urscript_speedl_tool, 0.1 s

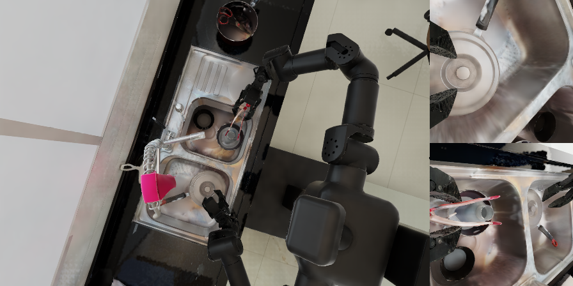R 116 1289 189, -32 74 -59, -89 -1 46, 37. L -22 1373 -182, -32 85 42, 79 0 61, 50. Camera 1532, 0 100 5, 100 0 0

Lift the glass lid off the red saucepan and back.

speedl(in_tool([-0.046, 0.019, 0.045, 0.00, -0.02, 0.02]), a=5) # right
rq_move(155) # right
speedl(in_tool([0.001, -0.005, -0.001, 0.00, 0.00, 0.00]), a=5) # left
rq_move(121) # left
